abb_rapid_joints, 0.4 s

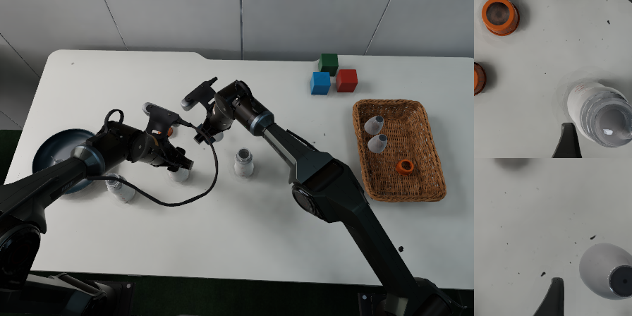R joints 43 154 -143 0 63 -9, 445 95 68, 22 26 -94, 75 -66 -1, 73. L joints -20 92 -50 0 31 1, 324 193 135, 31 -12 -94, -37 -93 0, 58. Camera -4 1 858, 41 4 -91, 4 -100 -2
T_ROB_R: MoveAbsJ [42.6,153.8,-143.1,0.3,63.3,-8.6], vmax, fine, tool0;
T_ROB_R: g_MoveTo 73.0;
T_ROB_L: MoveAbsJ [-19.8,92.2,-50.2,0.3,31.4,0.8], vmax, fine, tool0;
T_ROB_L: g_MoveTo 57.7;

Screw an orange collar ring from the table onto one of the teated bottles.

T_ROB_R: MoveAbsJ [48.3,130.9,-108.9,5.8,46.8,-10.4], vmax, fine, tool0;
T_ROB_R: g_MoveTo 74.1;
T_ROB_L: MoveAbsJ [-6.8,86.1,-53.4,0.0,48.0,-8.8], vmax, fine, tool0;
T_ROB_L: g_MoveTo 59.3;
